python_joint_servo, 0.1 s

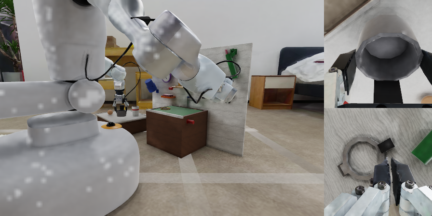R joints -52 40 4 86 -13 18 8, 622 -275 396, 91 42 0, 21 -45 87, 3. L joints 12 -19 53 -104 34 11 62, 359 404 174, 13 22 -97, -83 56 1, 66. Camera -212 -768 448, 62 76 -18, 77 -63 0
right.servo_j([-0.902, 0.694, 0.069, 1.503, -0.228, 0.313, 0.147])
right.gripper.move(0.003)
left.servo_j([0.216, -0.325, 0.932, -1.823, 0.596, 0.193, 1.076])
left.gripper.move(0.066)

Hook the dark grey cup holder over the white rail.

left.servo_j([0.197, -0.345, 0.939, -1.896, 0.630, 0.191, 1.128])
left.gripper.move(0.050)
